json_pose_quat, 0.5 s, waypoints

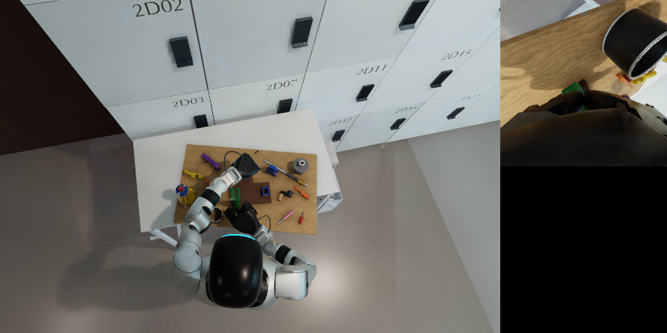R 253 40 43, 59 40 -70, 4 86 52, 0, tips -25 84 130, -23 89 123, -55 42 57. L 392 13 51, 0 -1 -100, 53 -85 1, 0, tips 21 79 124, 27 87 122, 56 43 50. Camera -14 -21 1181, 36 2 -93, 8 -100 1
{"right": {"position": [0.253, 0.040, 0.043], "rotation": [0.294, 0.101, 0.917, 0.249], "gripper": 0.000, "thumb": [-0.025, 0.084, 0.130], "index": [-0.023, 0.089, 0.123], "middle": [-0.055, 0.042, 0.057]}, "left": {"position": [0.392, 0.013, 0.051], "rotation": [0.007, 0.961, 0.275, 0.001], "gripper": 0.000, "thumb": [0.021, 0.079, 0.124], "index": [0.027, 0.087, 0.122], "middle": [0.056, 0.043, 0.050]}}

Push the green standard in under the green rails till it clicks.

{"right": {"position": [0.265, 0.042, 0.039], "rotation": [0.299, 0.100, 0.916, 0.248]}, "left": {"position": [0.384, 0.018, 0.038], "rotation": [-0.005, 0.960, 0.279, -0.011], "thumb": [0.022, 0.079, 0.124], "index": [0.027, 0.087, 0.123]}}
